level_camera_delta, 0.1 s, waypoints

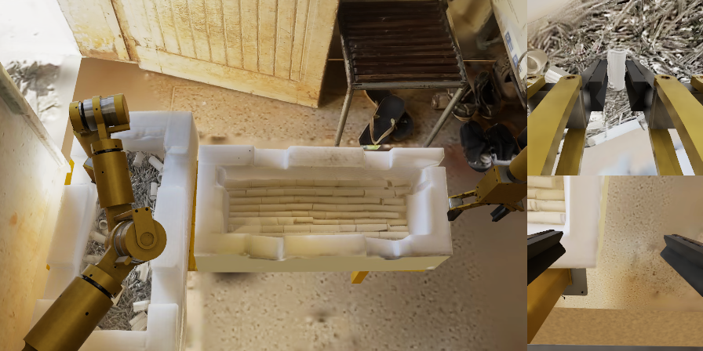R 505 1070 446, -2 100 0, 100 2 0, 91. L -356 1188 554, 0 100 0, 41 0 91, 17. Camera 1099, 1 89 46, 100 -1 0

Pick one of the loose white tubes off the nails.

R468494505500500500495 L502467500500501500483
